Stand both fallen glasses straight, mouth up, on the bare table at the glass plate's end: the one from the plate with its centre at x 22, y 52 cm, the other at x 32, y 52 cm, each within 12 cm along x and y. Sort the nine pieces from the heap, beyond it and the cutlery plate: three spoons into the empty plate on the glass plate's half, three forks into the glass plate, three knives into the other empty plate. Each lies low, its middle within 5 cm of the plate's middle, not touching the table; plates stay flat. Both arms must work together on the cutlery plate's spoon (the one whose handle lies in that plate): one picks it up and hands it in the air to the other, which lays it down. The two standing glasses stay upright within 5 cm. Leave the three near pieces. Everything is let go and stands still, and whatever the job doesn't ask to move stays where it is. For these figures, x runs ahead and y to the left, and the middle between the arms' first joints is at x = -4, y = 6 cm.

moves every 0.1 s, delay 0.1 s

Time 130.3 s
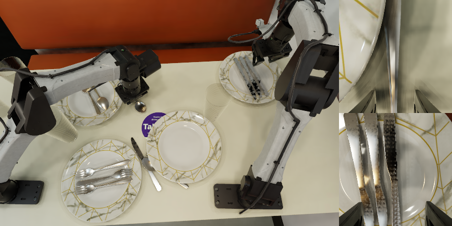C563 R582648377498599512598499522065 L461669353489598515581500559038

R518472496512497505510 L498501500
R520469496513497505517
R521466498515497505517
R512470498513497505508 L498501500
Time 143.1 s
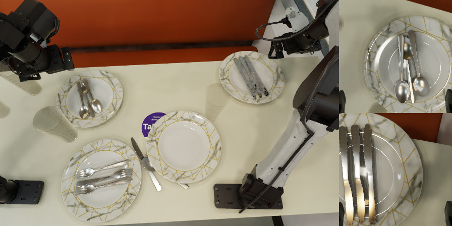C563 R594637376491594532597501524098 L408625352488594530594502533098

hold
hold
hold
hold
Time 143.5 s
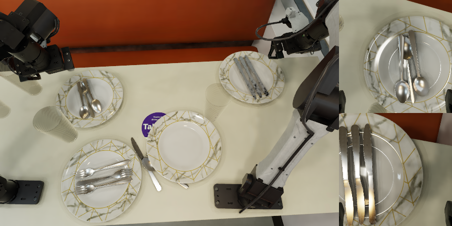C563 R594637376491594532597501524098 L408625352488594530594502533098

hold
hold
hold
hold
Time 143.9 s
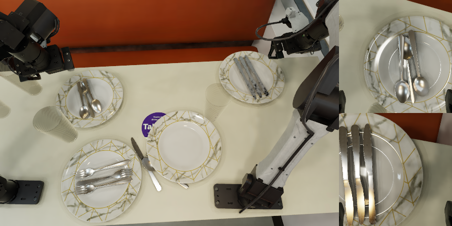C563 R594637376491594532597501524098 L408625352488594530594502533098

hold
hold
hold
hold
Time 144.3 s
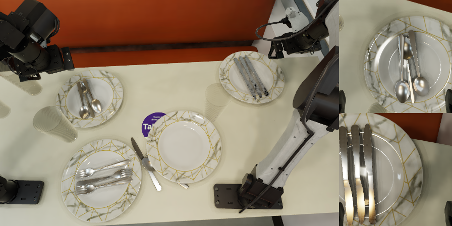C563 R594637376491594532597501524098 L408625352488594530594502533098

done
